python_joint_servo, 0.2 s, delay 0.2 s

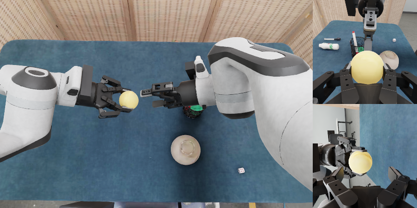R joints 45 4 -36 -142 82 109 -97, 419 25 230, -7 92 -38, 3 -37 -93, 85. L joints -26 -6 30 -151 -73 117 92, 414 92 218, 10 -87 -48, -99 -14 5, 48. Camera 173 -14 830, 36 2 -93, 8 -100 1
right.servo_j([0.781, 0.062, -0.621, -2.476, 1.424, 1.898, -1.700])
right.gripper.move(0.085)
left.servo_j([-0.453, -0.111, 0.520, -2.633, -1.268, 2.044, 1.613])
left.gripper.move(0.048)

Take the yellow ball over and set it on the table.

right.servo_j([0.757, -0.054, -0.636, -2.512, 1.221, 2.009, -1.586])
right.gripper.move(0.070)
left.servo_j([-0.369, -0.249, 0.446, -2.734, -0.935, 2.316, 1.207])
left.gripper.move(0.008)
